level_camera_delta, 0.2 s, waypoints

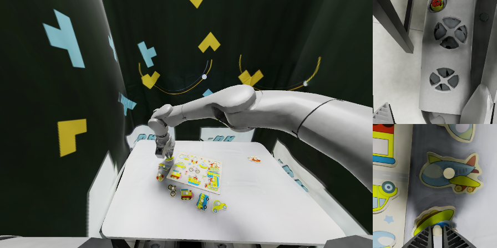R -108 561 544, 4 95 30, -99 0 14, 10. L -192 749 0, 1 97 24, 99 -4 12, 119. Base. Camera 598, 0 51 86, 100 -1 0

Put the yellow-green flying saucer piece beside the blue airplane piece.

R499503500500500500493 L500500500500500500501 B500500500
